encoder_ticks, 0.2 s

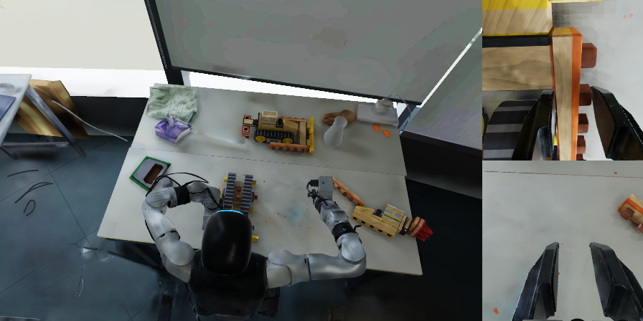R joints -55 -102 70 -11 107 17 -5, 327 -296 95, 74 3 -67, 3 -100 -1, 24. L joints -85 53 -89 -8 15 -30 -69, 235 83 22, -2 -1 -100, 9 100 -1, 27. Camera -153 -39 1107, 51 3 -86, 7 -100 0
1421,888,2840,1924,3267,2239,1992,24,1082,2652,1032,1958,2215,1705,1264,27

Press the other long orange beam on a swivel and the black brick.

1523,920,2757,2001,3327,2248,1916,24,1082,2652,1032,1958,2215,1705,1264,0
